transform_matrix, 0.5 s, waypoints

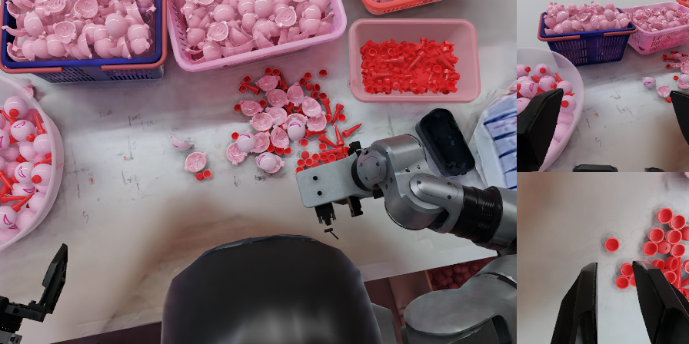R 181 -117 47, -3 27 -96, 100 8 -1, 24. L 155 279 189, 89 -36 -28, -37 -93 2, 82. Camera 114 10 725, 16 -2 -99, -15 -99 0
right matrix: -0.075 0.997 -0.028 0.181 0.960 0.080 0.268 -0.117 0.269 -0.006 -0.963 0.047; gripper: 0.024
left matrix: 0.267 -0.366 0.892 0.155 -0.087 -0.931 -0.356 0.279 0.960 0.017 -0.280 0.189; gripper: 0.082

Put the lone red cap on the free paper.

right matrix: -0.075 0.997 -0.025 0.180 0.961 0.079 0.266 -0.107 0.267 -0.004 -0.964 0.013; gripper: 0.023
